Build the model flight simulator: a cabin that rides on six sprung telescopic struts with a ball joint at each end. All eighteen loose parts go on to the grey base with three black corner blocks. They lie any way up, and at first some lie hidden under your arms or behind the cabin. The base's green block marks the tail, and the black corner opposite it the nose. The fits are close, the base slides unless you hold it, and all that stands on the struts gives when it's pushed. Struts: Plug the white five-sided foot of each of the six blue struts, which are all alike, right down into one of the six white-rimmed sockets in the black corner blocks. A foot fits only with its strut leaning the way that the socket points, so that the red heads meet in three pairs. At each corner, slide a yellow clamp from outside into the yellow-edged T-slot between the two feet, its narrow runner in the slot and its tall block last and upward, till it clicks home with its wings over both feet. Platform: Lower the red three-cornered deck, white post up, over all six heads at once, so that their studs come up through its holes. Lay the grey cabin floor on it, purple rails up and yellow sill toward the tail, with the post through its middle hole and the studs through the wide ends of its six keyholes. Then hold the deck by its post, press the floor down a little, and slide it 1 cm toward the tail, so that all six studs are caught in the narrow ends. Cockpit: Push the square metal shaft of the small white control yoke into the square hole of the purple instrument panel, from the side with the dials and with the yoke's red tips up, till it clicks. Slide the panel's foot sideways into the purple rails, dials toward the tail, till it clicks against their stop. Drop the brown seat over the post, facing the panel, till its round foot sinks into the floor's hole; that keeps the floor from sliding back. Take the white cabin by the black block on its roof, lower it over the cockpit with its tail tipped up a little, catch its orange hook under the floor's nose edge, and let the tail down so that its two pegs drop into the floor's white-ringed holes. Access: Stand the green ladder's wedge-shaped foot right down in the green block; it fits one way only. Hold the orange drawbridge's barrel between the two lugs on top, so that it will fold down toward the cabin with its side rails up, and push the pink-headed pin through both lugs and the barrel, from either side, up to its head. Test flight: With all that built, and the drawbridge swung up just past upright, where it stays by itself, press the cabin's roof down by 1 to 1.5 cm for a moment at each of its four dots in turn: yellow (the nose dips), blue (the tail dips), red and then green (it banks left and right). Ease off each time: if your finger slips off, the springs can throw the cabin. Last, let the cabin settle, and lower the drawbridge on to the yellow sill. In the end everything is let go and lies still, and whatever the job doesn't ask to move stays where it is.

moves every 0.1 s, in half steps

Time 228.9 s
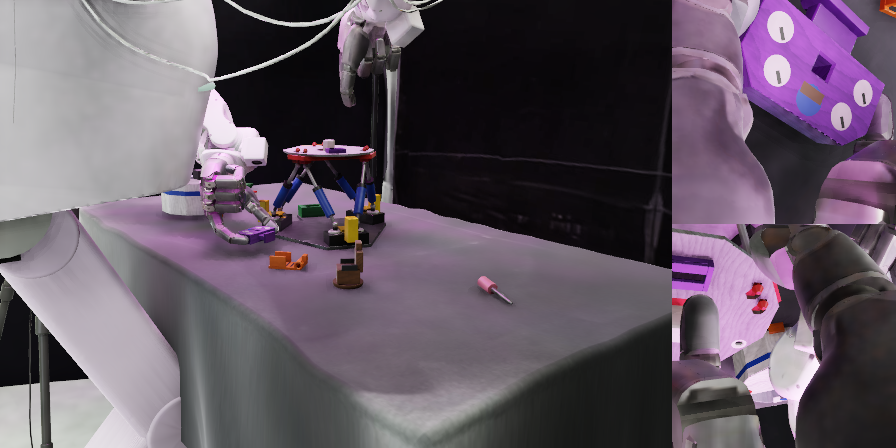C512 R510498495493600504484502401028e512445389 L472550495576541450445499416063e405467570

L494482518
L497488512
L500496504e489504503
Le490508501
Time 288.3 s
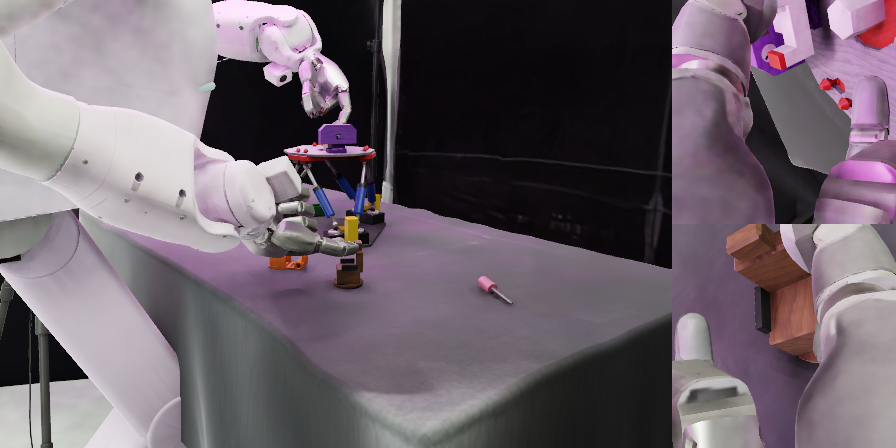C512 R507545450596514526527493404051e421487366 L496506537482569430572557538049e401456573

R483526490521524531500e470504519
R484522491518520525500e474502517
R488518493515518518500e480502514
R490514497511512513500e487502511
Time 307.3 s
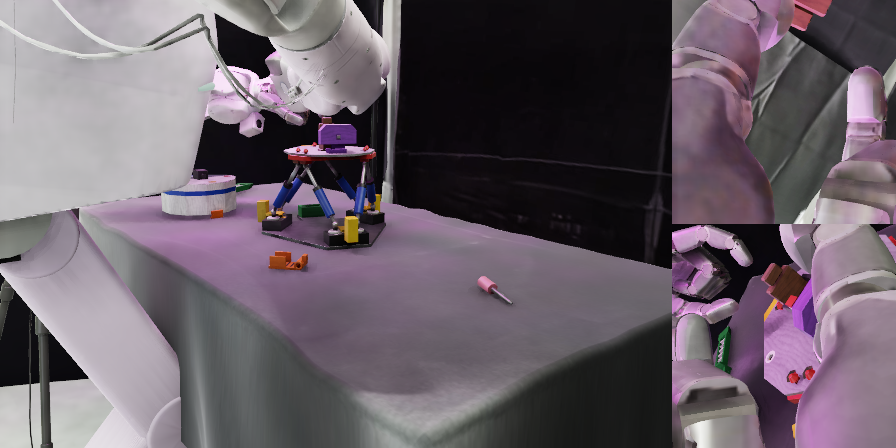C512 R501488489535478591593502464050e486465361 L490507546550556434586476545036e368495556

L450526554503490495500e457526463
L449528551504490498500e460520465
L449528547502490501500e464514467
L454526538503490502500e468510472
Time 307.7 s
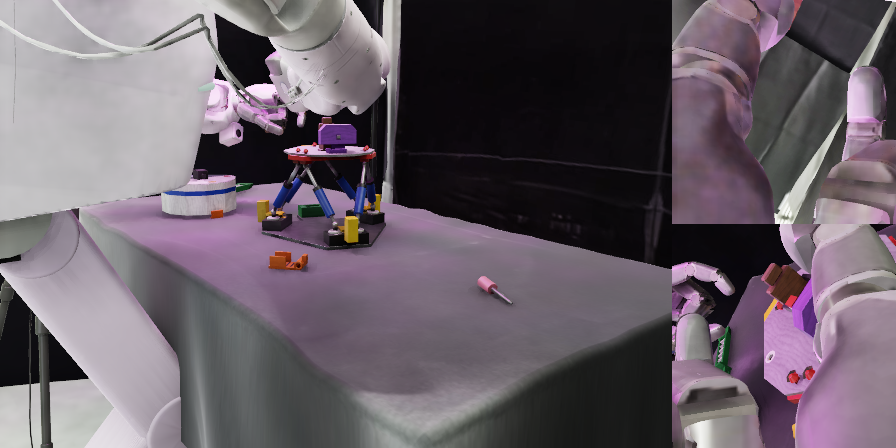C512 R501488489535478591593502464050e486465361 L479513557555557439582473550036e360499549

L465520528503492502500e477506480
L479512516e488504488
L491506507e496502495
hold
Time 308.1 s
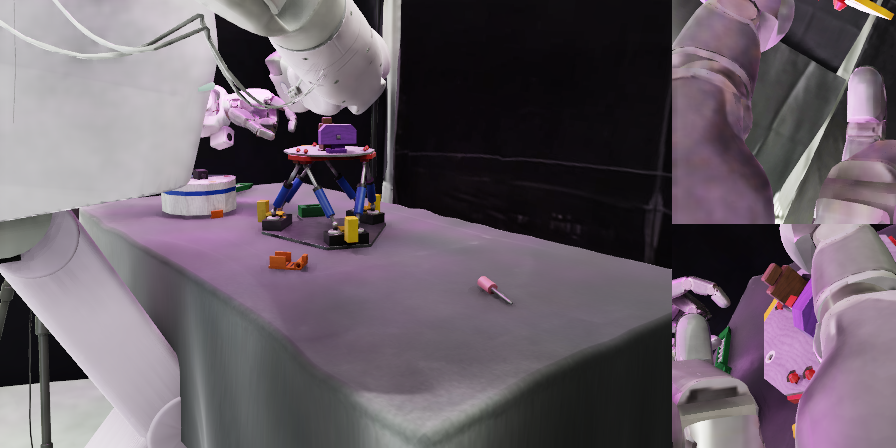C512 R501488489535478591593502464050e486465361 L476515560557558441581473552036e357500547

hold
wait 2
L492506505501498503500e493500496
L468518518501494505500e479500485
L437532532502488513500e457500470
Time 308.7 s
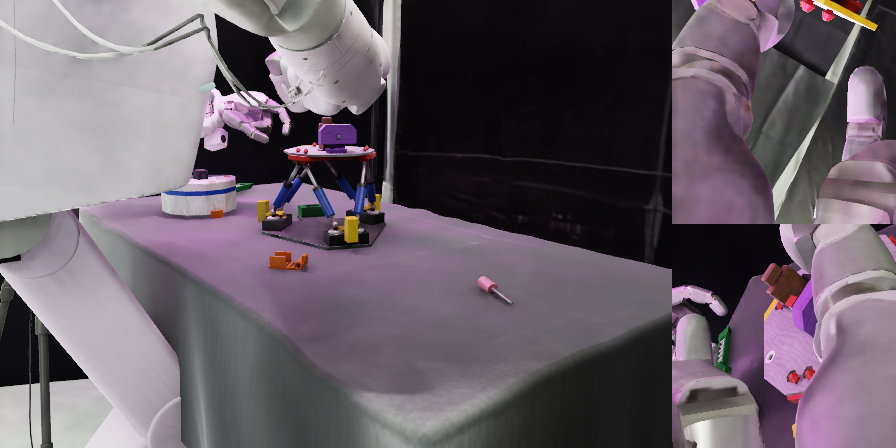C512 R501488489535478591593502464050e486465361 L470518563557560444580476555036e353499544

L408544541502484520500e443494459
L386550547503482523500e432486453
L372550548505482526500e431478452
L370542544506482529500e434472454
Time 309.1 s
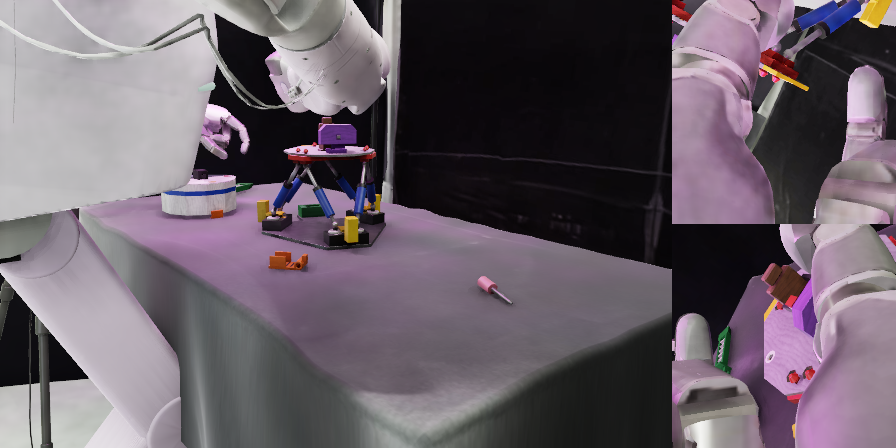C512 R501488489535478591593502464050e486465361 L445528573551572454575488565036e340496535

L379532536506486529500e443468459
L403522526506490525500e457472470
L442512515504494514500e473482482
L479504504e491492492
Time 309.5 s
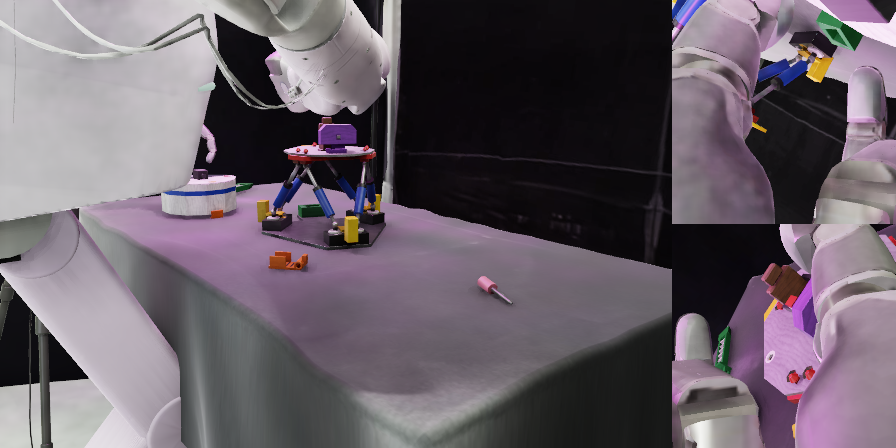C512 R501488489535478591593502464050e486465361 L428532578543581460572496569036e332491529

hold
hold
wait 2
L501506498500500500506
L502512497500498500506
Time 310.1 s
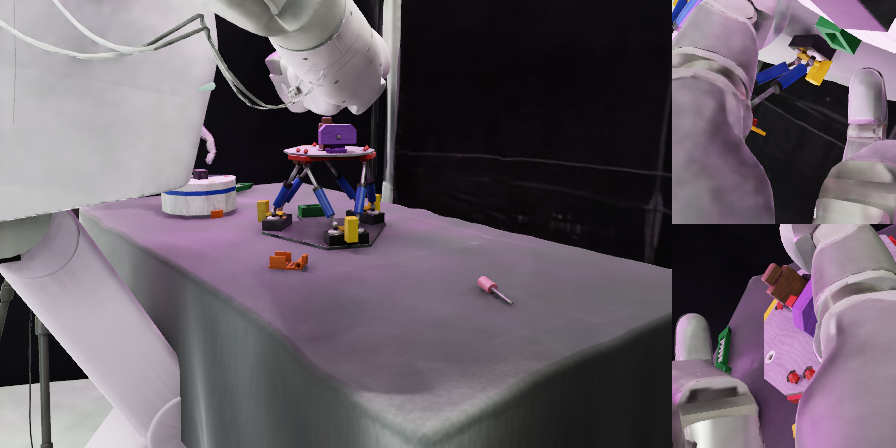C512 R501488489535478591593502464051e486465361 L428532578543581460572497570040e331491529

L503512499
L503512499e492478518
L503510499e488472521
L501510498
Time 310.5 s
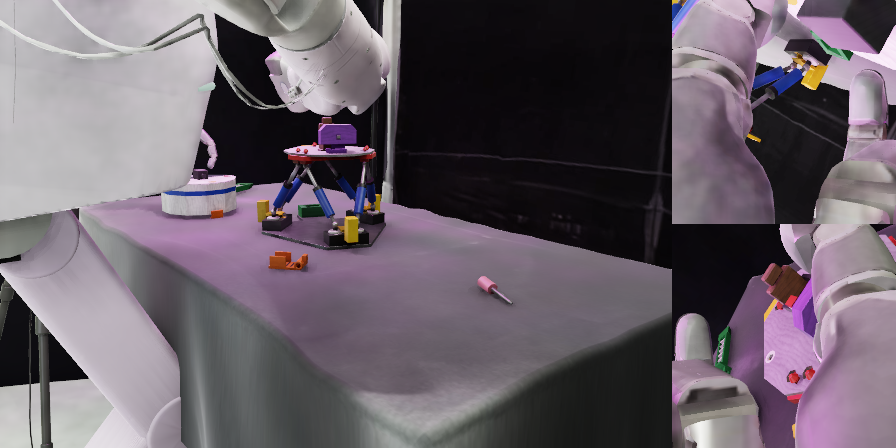C512 R501488489535478591593502464051e486465361 L428535577543581460571496570041e330488531

L503506499
L502506501500500500495
L499506502500500500495e495484513
L500506500e493478517
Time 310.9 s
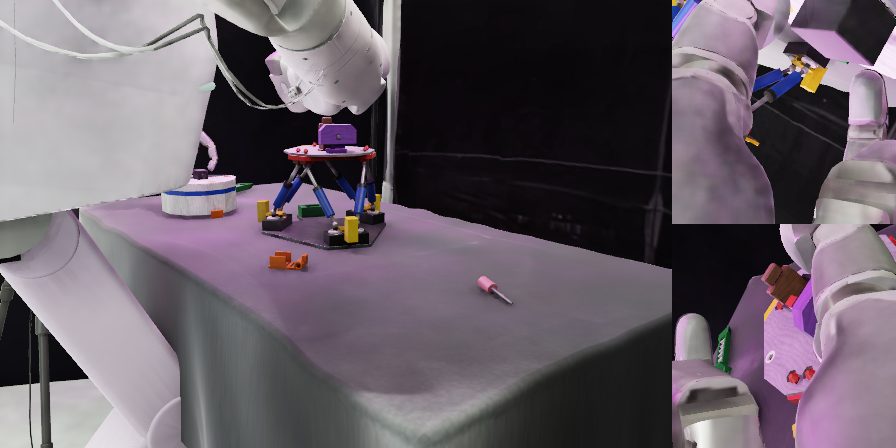C512 R501488489535478591593502464051e486465361 L428536577543581460571496570040e330487532

L500508500
L502508501
L502506501
L502506501
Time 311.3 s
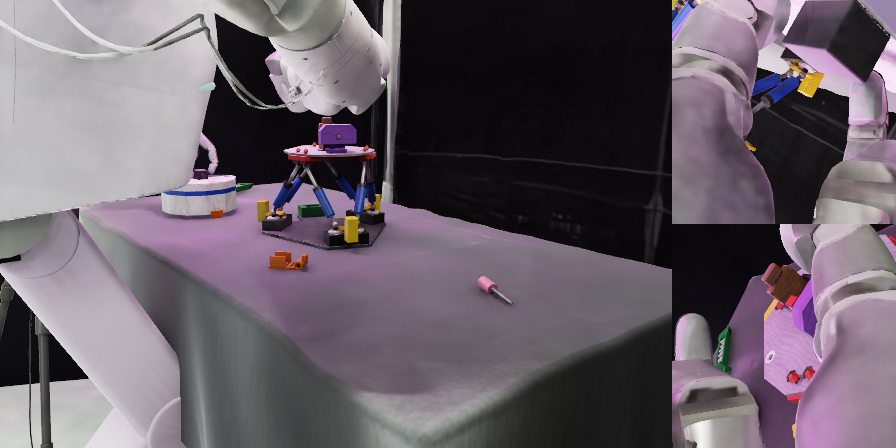C512 R501488489535478591593502464051e486465361 L428538577543581460571497570039e330486534

L502508501e496482514
L500506500e494478518
L500504500502500501490
L503502499500500500490
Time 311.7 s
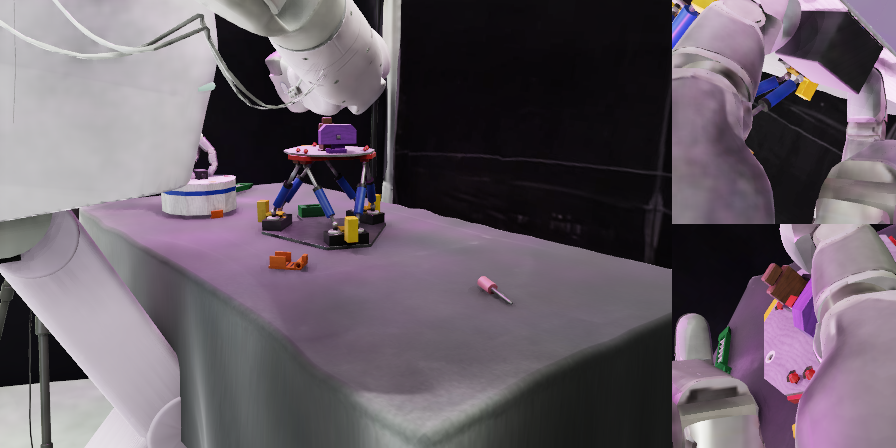C512 R501488489535478591593502464051e486465361 L429539577543581460571496570031e329483536

L503500499500500500488
L501500498500500500491
L500500500500500500478e496484511
L500498500500500500481e496482514
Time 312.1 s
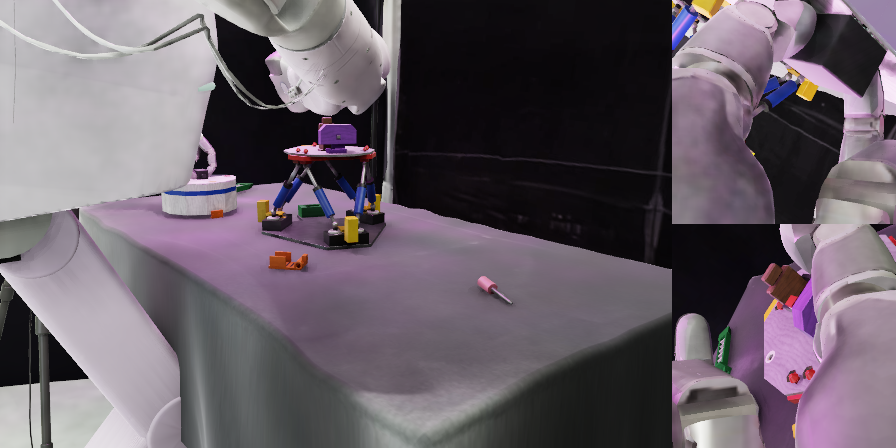C512 R501488489535478591593502464051e486465361 L429539577543581460572497570022e329482537

L500500500500500500481
L502500501500500500481
hold
hold
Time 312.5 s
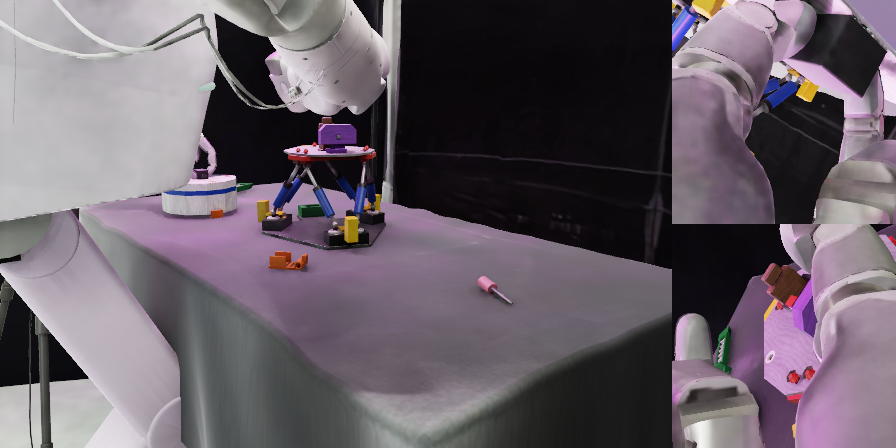C512 R501488489535478591593502464051e486465361 L429539577543581460572497570022e329482537

hold
hold
hold
hold
R505510499499504497500e496508500
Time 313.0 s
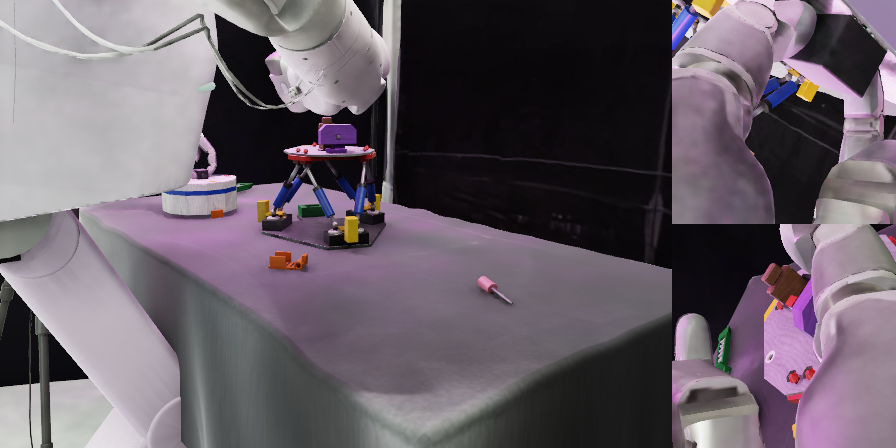C512 R501488489535477591593501464051e485466361 L429539577543581460572497570022e329481538

R519536500499516490500e487526499
R532568498497530482500e474548501
R534586494494540478500e463562504
R525592494494546478500e454570508
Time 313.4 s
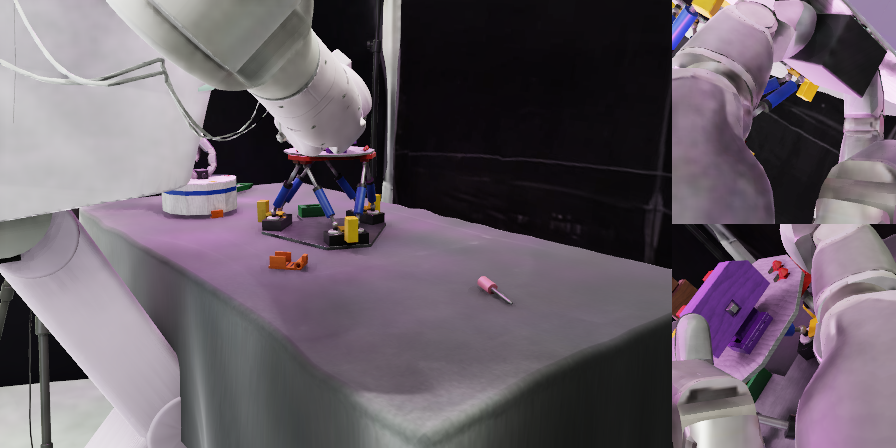C512 R507504488553474580580486442051e479476362 L429539577543581460572497570022e329481538

R512584495494546478500e451574513
R499568497498544480500e451570520
R487550499502538485500e455560522
R480532502501528491500e465546519
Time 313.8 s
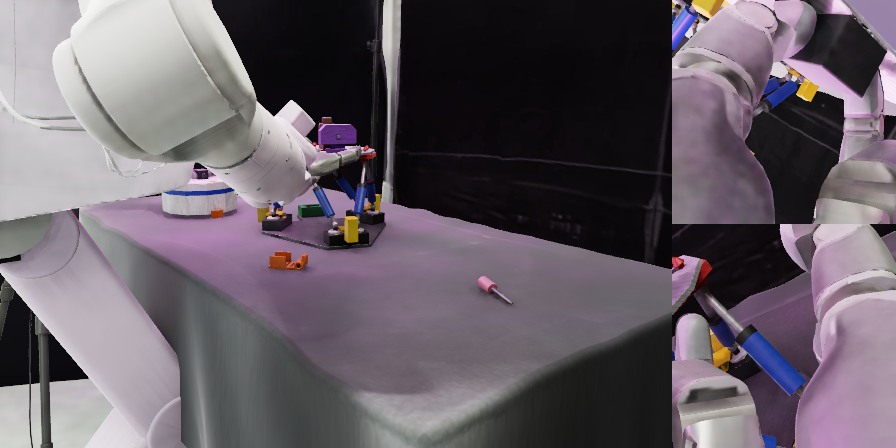C512 R506518488571466561556475421051e470489365 L429539577543581460572497570022e329481538

R486516504500516496500e478526513
R496506502e492510505
hold
hold
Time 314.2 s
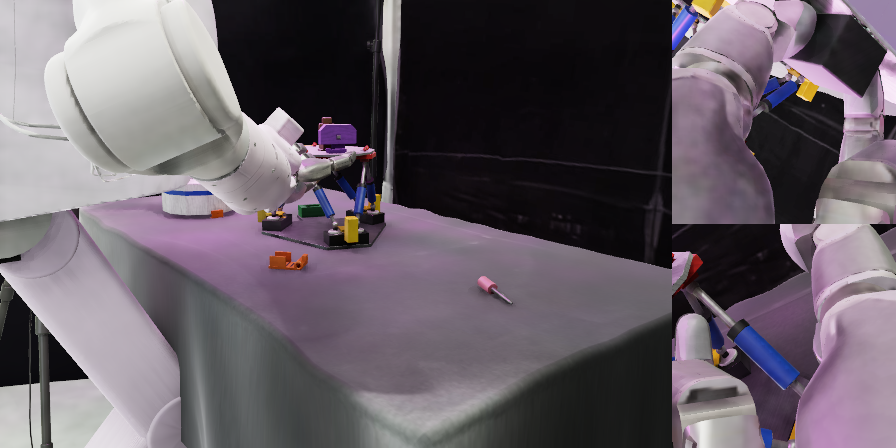C512 R505519488574465558552475419051e468492367 L429539577543581460572497570022e329482538

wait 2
L510494499498498499490e501504498
L535474495496496495490e510516499
L570448488493494491490e522532502
L594426479492496490490e535544504
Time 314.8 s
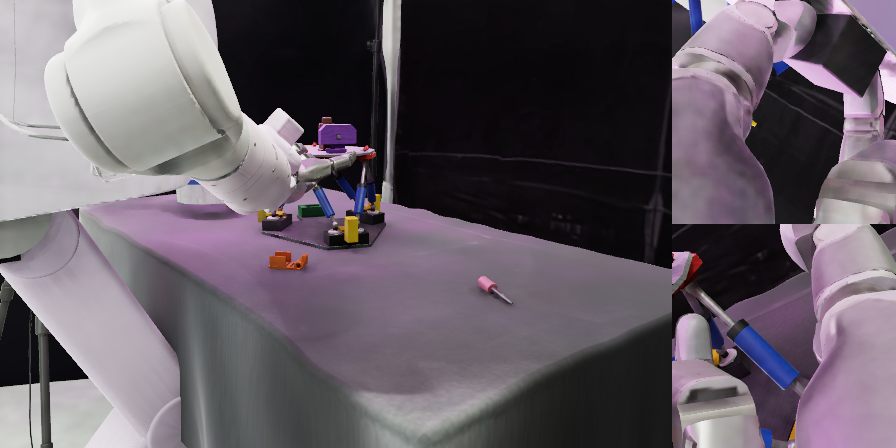C512 R505519488574465558552475419051e468492367 L440531575547578458569497572022e333486538

L607404468492498490490e548550510
L610384456494502490490e559552514
L600372445498506492490e570550518
L584370436504510493490e577544522
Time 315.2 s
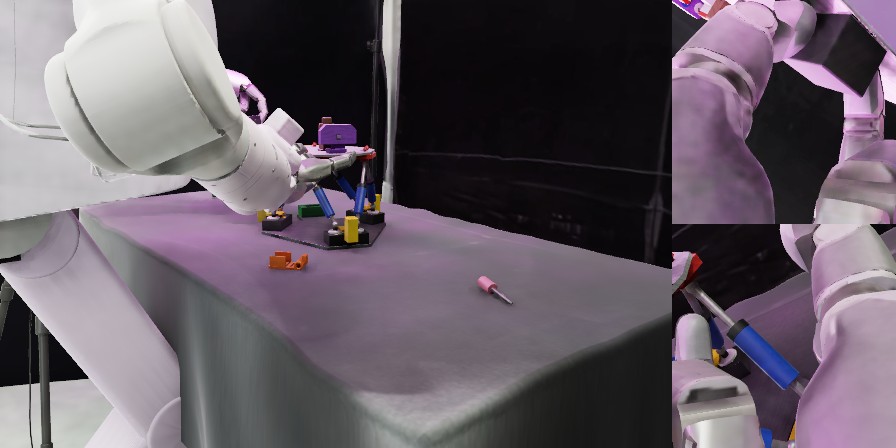C512 R505519488574465558552475419051e468492367 L462506564550573454571495570022e346497541

L566374432510514494490e579536523
L548386435515512495490e576526524
L531404444516510496490e566516523
L516430456514508496490e553508517
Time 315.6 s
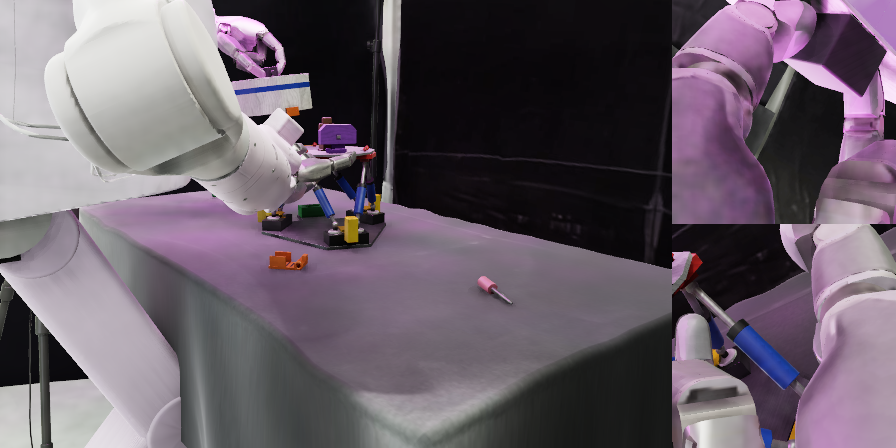C512 R505519488574465558552475419051e468492367 L471485552548576457576487564022e360502546

L507460476510506499490e532504509
L502486492e511502504
L501496498
hold
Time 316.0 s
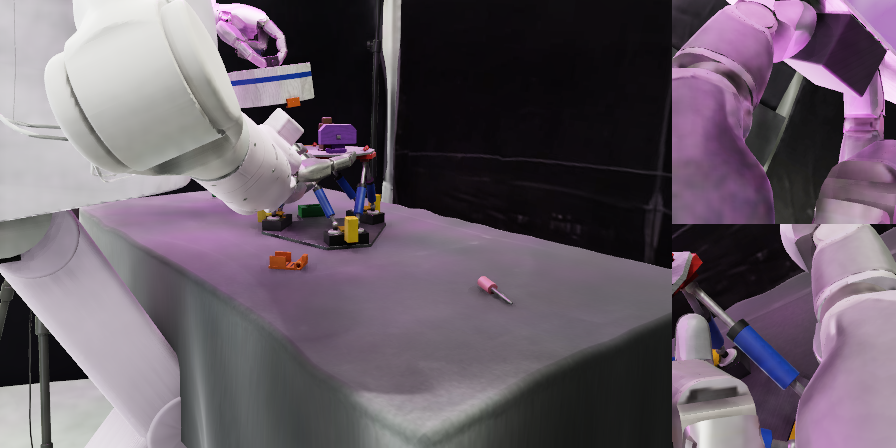C512 R505519488574465558552475419051e468492367 L472480549548578459578484561022e364502547

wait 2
L508500495e507502500
L527504486496504500490e528506503
L552506470492508502490e557506510
L572504452494514506490e580502517
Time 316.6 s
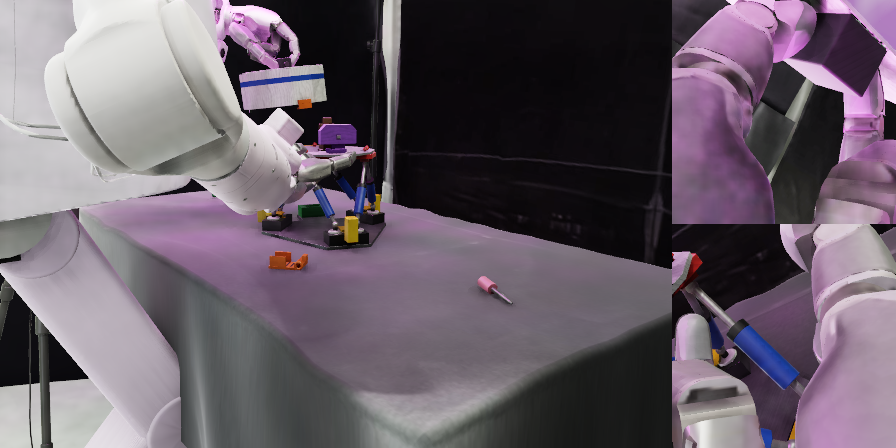C512 R505519488574465558552475419051e468492367 L480481544544577454581488558022e373503549

L583502435499518509490e597494520
L584502424503520511490e603484519
L577502420509520512490e598476519
L564502426514518511490e587470514
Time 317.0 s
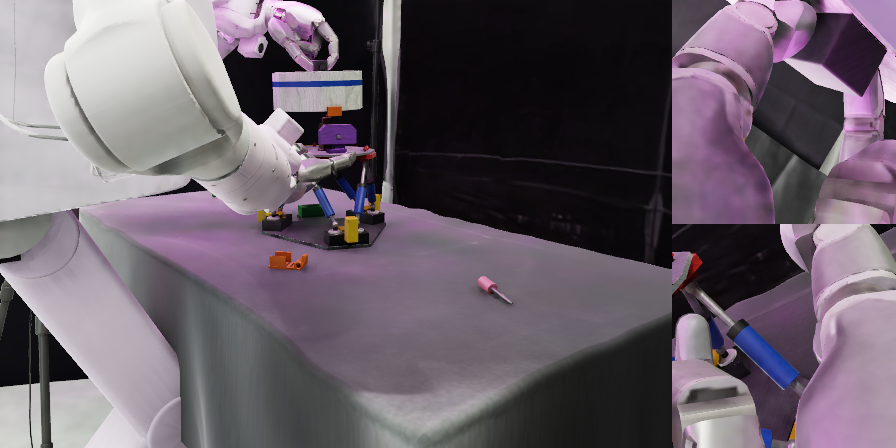C512 R505519488574465558552475419051e468492367 L497483527530583452589494545022e393500553

L545500443514514508490e567472509
L527500467509508505490e539482505
L510500487e515492502
hold
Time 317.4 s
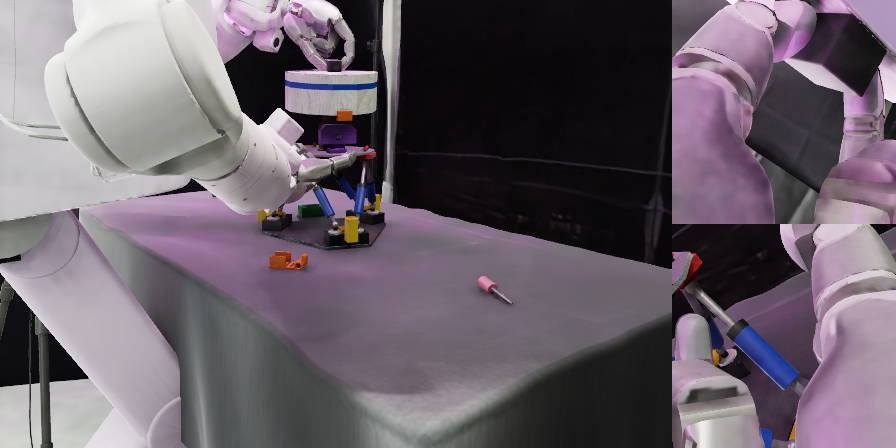C512 R505519488574465558552475419051e468492367 L502483521524586455592495540022e401496554

hold
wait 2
L500510500
L500520500502500501490
L500522500e482482522
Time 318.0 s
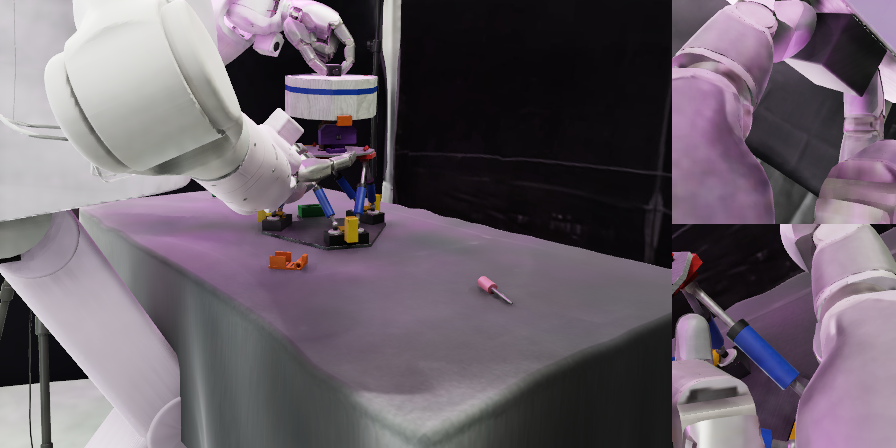C512 R505519488574465558552475419051e468492367 L502486521524586455592495540022e400496555

L500518500e482476527
L499516502
L501514498502500501490
L500514500
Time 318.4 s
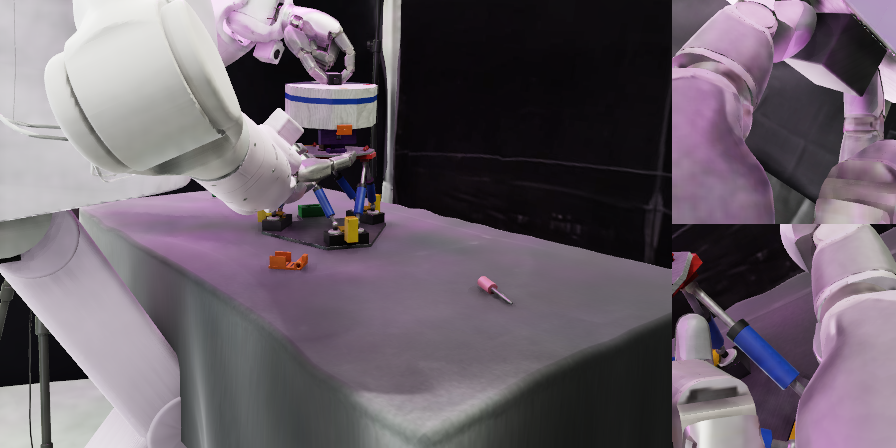C512 R505519488574465558552475419051e468492367 L502489521524587456592495540022e398494557

L500512500e491486516
L500512500e492482518
L501510503
L500508500
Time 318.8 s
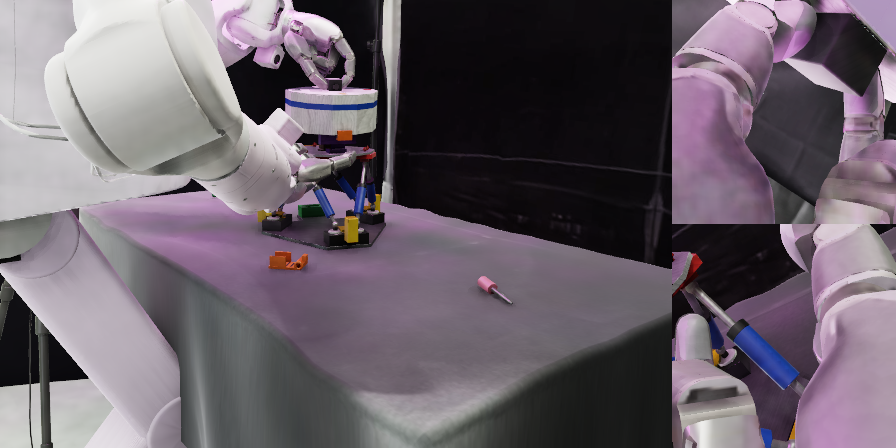C512 R505519488574465558552475419051e468492367 L502491521524587456592495540022e396492560

L500508500502500501490
L501508498
L500508500
L500508500e495490509
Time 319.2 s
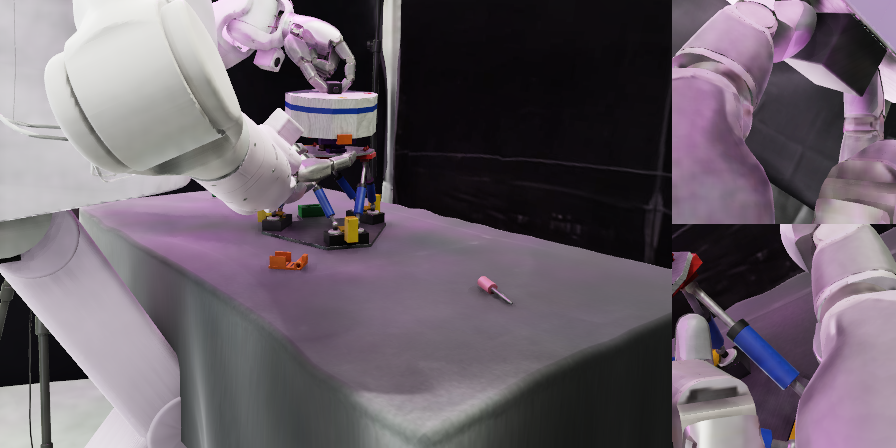C512 R505519488574465558552475419051e468492367 L502493520523587457592495540022e396492560

L500508500e497490510
L500506500
L500506500
L500508500502500501490
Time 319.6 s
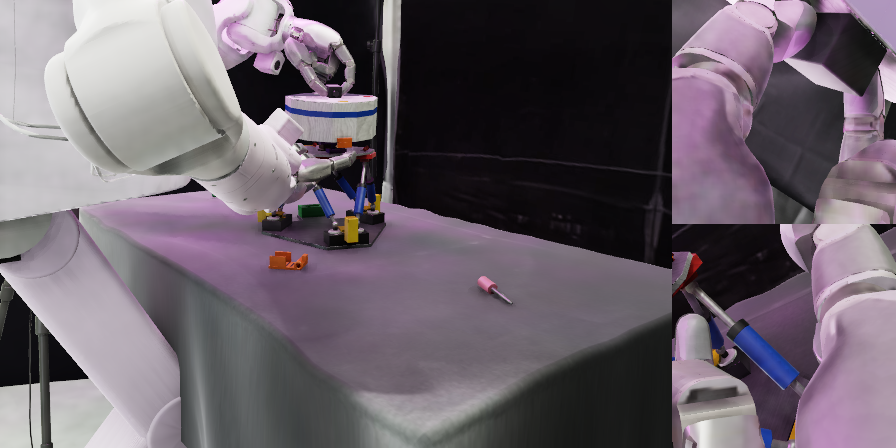C512 R505519488574465558552475419051e468492367 L502494520523587457592495540022e395491560

L500508500
L500508500
L500508500
L500504500
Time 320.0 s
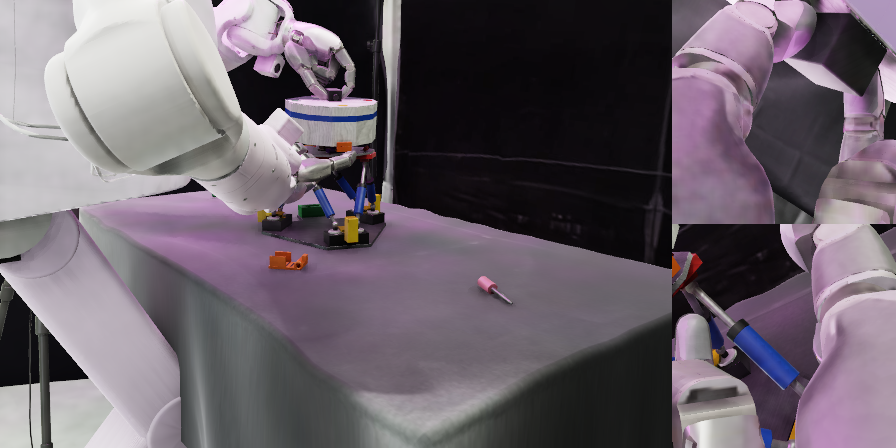C512 R505519488574465558552475419051e468492367 L502496520523587457592495540022e395491560

hold
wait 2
L502506501503502499490
L501510498
L500510500
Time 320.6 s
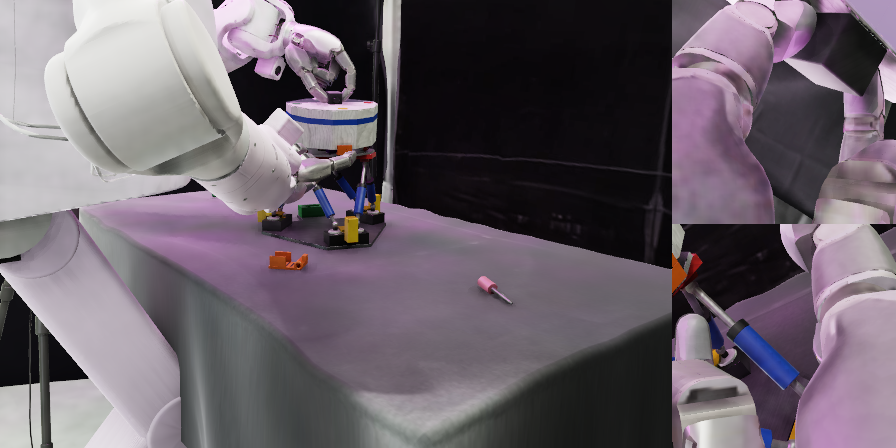C512 R505519488574465558552475419051e468492367 L503497520523588458592495539022e395491560

L499512502
L499510506
L497506510
L499502506
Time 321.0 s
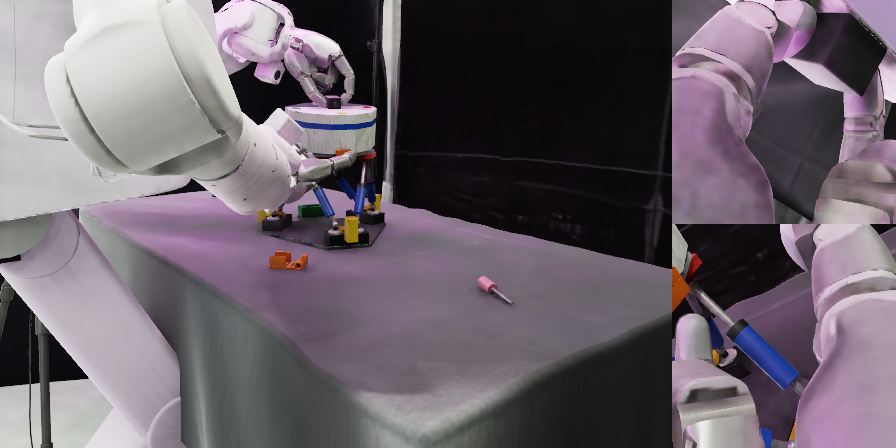C512 R505519488574465558552475419051e468492367 L502499521523588458592495539022e393491561

L499500506
L498500508
L498502508
L499502506
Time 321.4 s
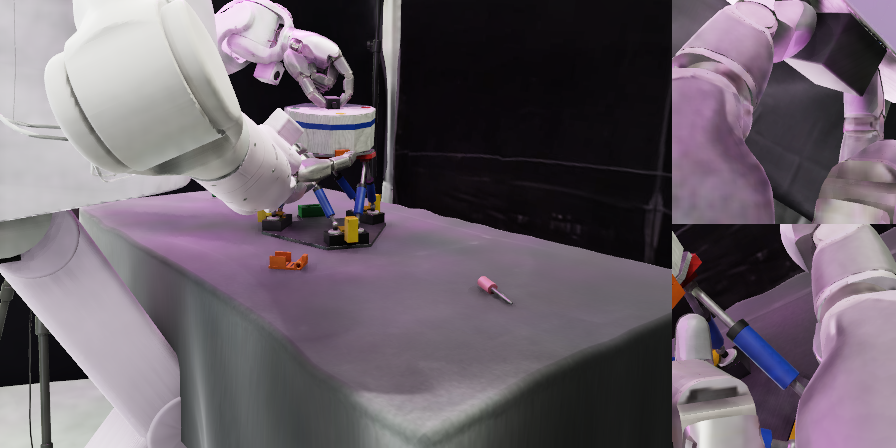C512 R505519488574465558552475419051e468492367 L502499523523588458592495539022e392491561

L500504504
L501504503
L501504503
L500506504497502501490
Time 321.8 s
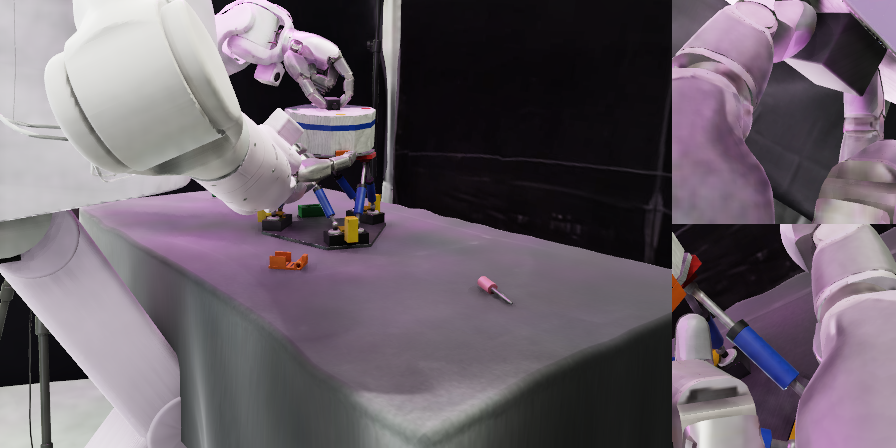C512 R505519488574465558552475419051e468492367 L502500523523588458592495538022e392491561

L499506506494500499490
L496504507492500498490
L497506505492500498490
L499506506492500498490
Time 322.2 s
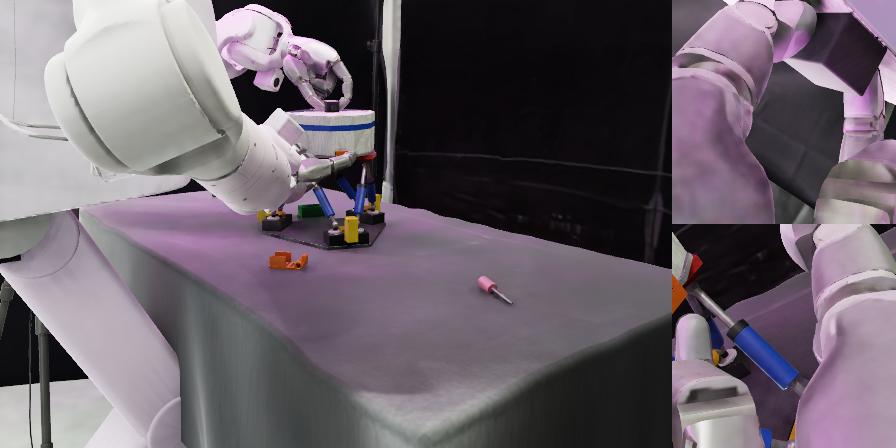C512 R505519488574465558552475419051e468492367 L501501524524585453592495538022e390492561

L498504503494500499490
L498504503494500499490
L500506504491500499490
L501506503494500499490
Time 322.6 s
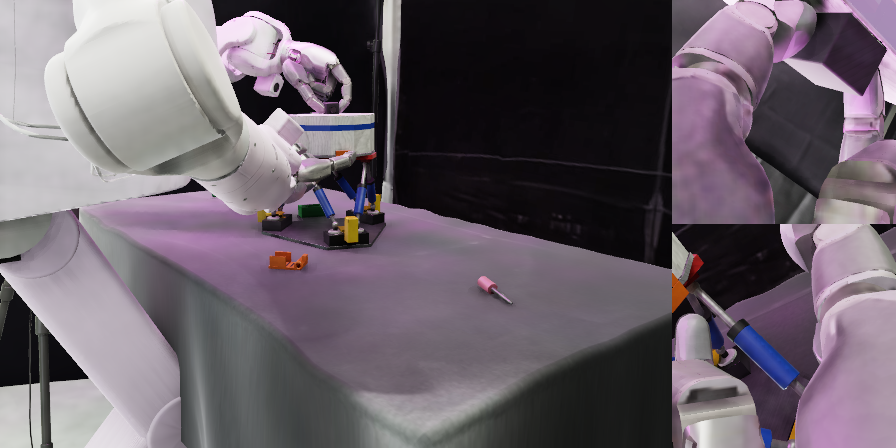C512 R505519488574465558552475419051e468492367 L501502525525582448592496539022e388492561

L499506502
L499504502
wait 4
L500500500
L500498500
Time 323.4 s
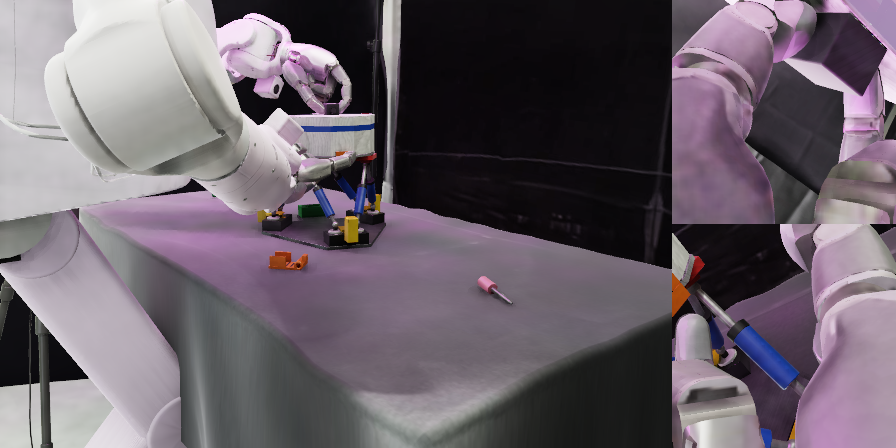C512 R505519488574465558552475419051e468492367 L501502525526581448592496539022e388492561

L498496499499500502514
L498496499499500502509
L500494500498500499512
L500494500498500499507
